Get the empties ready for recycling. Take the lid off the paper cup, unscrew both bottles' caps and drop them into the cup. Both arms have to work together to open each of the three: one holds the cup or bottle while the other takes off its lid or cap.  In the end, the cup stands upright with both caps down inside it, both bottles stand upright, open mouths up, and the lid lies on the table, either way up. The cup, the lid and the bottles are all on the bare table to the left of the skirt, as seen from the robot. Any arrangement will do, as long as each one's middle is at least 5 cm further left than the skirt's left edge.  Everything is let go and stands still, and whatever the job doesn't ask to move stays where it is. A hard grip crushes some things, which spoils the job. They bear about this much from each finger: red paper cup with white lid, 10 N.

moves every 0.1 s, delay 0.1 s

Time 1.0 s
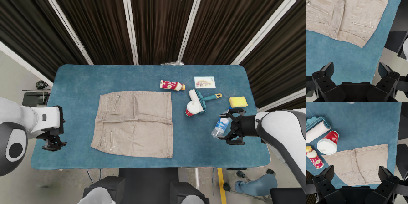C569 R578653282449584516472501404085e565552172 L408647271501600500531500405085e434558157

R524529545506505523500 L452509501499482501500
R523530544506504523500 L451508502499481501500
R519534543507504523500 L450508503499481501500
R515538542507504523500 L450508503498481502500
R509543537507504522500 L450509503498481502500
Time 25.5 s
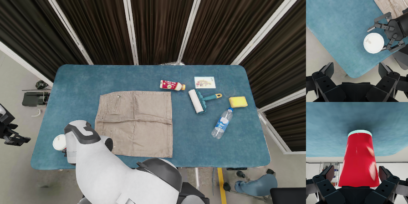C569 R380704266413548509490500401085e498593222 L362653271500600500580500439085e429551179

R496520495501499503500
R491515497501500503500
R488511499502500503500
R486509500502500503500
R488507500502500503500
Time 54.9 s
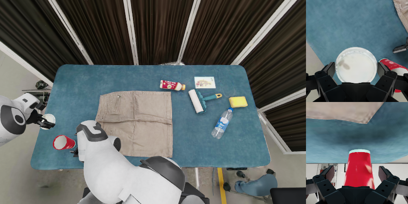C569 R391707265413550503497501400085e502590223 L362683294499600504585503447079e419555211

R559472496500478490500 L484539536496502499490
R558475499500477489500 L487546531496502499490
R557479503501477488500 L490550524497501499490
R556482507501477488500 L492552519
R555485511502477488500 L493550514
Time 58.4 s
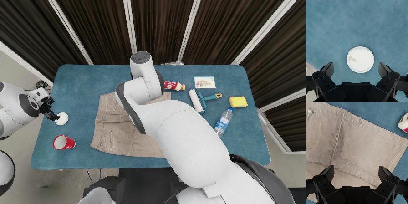C569 R497683328501600498591500542085e533570227 L358697308500600503566502425085e412564231

R546488517511474506500 L506465503497529500500
R543489516510474507500 L507465504497529501500
R541491516510474508500 L507466506497529501500
R539493516509474510500 L507466507497529501500
R538496517509475511500 L507466508497529500500
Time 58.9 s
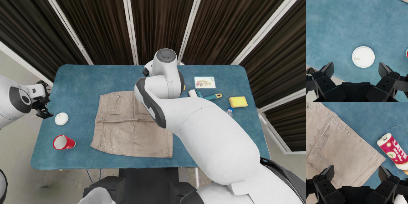C569 R513680338493599509574499568085e541568228 L360685312500600503535503406085e414561225

R538498518509475511500 L506467508497529501500
R536502520509475511500 L505468508496529501500
R535506522508475511500 L505468509496529501500
R532512525508475512500 L506468509496529501500
R531516529507475512500 L506468510497529501500
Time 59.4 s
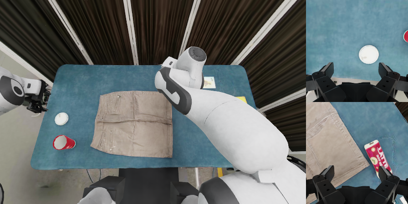C569 R526680345478597513553501585085e550569231 L363675316501600503504503400085e416559223

R527521530506476512500 L505469509497529501500
R523522528504477512500 L504472508497526501500
R514518523503481511500 L502477504496521502500
R509516520502485509500 L502481503496518502500
R504513517502488508500 L501484501496515502500
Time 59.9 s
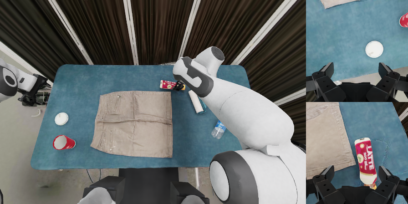C569 R539689354464593511528500596085e560577240 L365664322501600503470503405085e417558221

R502511514502489507500 L501486500496513501500
R501509512501491507500 L500488499497511501500
R501507509501492506500 L500489498497510501500
R501504508501494505500 L500491498497508501500
R501503507501495505500 L500491497496507501500
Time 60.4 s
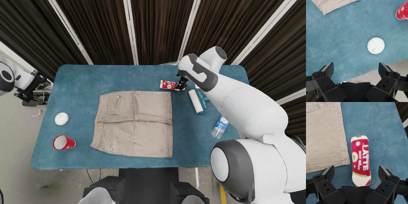C569 R541693357459591508520500598085e563583245 L366661324501600503458503409085e417558221

R500503506501496504500 L501491497496506501500
R501504505500496504500 L501491498496506501500
R500503504500496504500 L500492497497506501500
R499501503500496504500 L499494496497505502500
R499499502500497504500 L499496495497503502500
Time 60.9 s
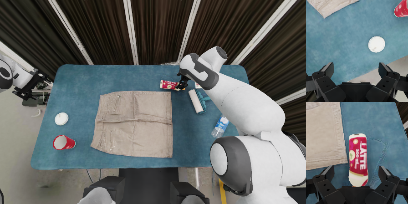C569 R542696359458590508517500598085e564586247 L366659325501600503452503412085e417558221

R498498501500497503500 L499497494496502501500
R498497501500498503500 L499497494496501501500
R497497500500498503500 L498497494496501501500
R497497500500498503500 L498497495497501501500
R498497500500498503500 L498498495497501501500
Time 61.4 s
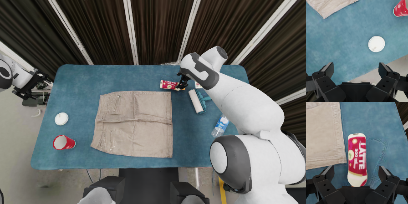C569 R542696359458590507517500599085e565587248 L366659325501600503452503413085e417558221

R498497499500498503500 L499498495497501501500
R498498499500498503500 L499498495497501501500
R498498499500498503500 L499498495497501501500
R498498499500498503500 L499498495497501501500
R498497499500498503500 L499498495497501501500
R498497499500498503500 L499498496497501501500
R498497500500498502500 L499498497
R498498500 L500498499
R498498500 L500499499
R498498500
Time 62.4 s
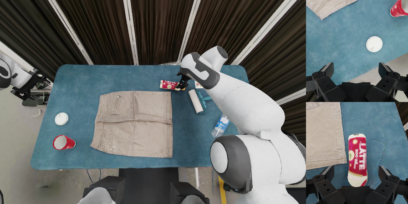C569 R542695359457590507517500599085e565587248 L366658324501600501451501413085e417558221

R498498500
hold
hold
hold
hold
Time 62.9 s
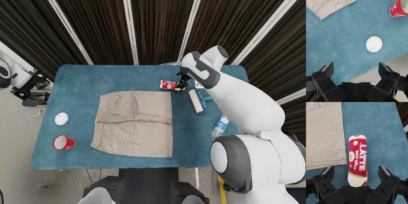C569 R541695359456589506515500599085e565587248 L366658323501600500450500413085e417558221

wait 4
R499504500
R498508501
R494517502
R491525504
R487532506
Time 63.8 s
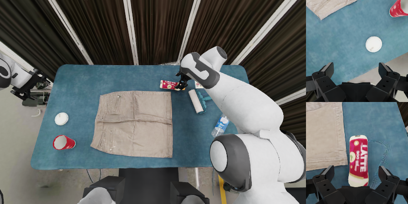C569 R540698359455589505515502599085e565589249 L366658323501600500451500413085e417558221

R487535509
R489529510503501499500
R490525510503501498500
R492520509503501498500
R492517509503501498500e501512506
